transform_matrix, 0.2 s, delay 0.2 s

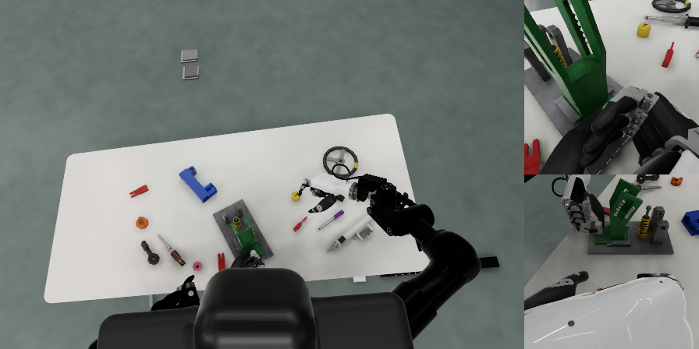R 394 -172 170, -34 74 -58, 91 42 0, 54, tips -36 108 225, -28 177 203, -40 120 159, -60 125 150, -80 130 142. L 277 0 38, 77 -27 -58, -34 -94 -2, 17, tips 36 128 221, 32 162 207, 41 123 159, 61 128 151, 82 135 145. Camera 22 -29 1224, 41 -1 -91, -6 -100 -2
right matrix: -0.247 0.906 -0.344 0.394 0.527 0.423 0.737 -0.172 0.813 0.001 -0.582 0.170; gripper: 0.054; thumb: -0.036 0.108 0.225; index: -0.028 0.177 0.203; middle: -0.040 0.120 0.159; ring: -0.060 0.125 0.150; little: -0.080 0.130 0.142
left matrix: 0.538 -0.344 0.770 0.277 -0.215 -0.939 -0.270 0.000 0.815 -0.020 -0.579 0.038; gripper: 0.017; thumb: 0.036 0.128 0.221; index: 0.032 0.162 0.207; middle: 0.041 0.123 0.159; ring: 0.061 0.128 0.151; little: 0.082 0.135 0.145

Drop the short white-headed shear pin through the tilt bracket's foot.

right matrix: -0.247 0.906 -0.344 0.394 0.528 0.424 0.736 -0.172 0.813 0.000 -0.583 0.170; gripper: 0.058; thumb: -0.036 0.108 0.224; index: -0.028 0.176 0.203
left matrix: 0.535 -0.346 0.771 0.277 -0.215 -0.938 -0.271 0.000 0.817 -0.021 -0.576 0.035; gripper: 0.000; thumb: 0.036 0.127 0.221
